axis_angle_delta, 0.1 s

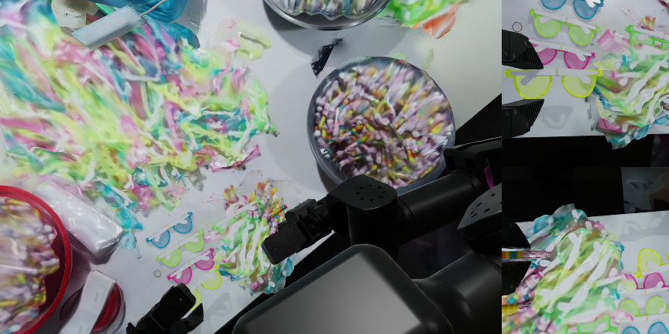R 142 -69 83, -7 29 -96, 100 0 -7, 16. L 143 190 89, 6 -31 -95, -98 -19 0, 39. Camera 178 8 1090, 15 -9 -98, -53 -85 0

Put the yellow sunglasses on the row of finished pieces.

right position: 0.0 0.0 0.3; rotation: 0.62 -0.64 0.45 0.1; gripper: 1.9
left position: 0.0 0.0 0.0; gripper: 2.6
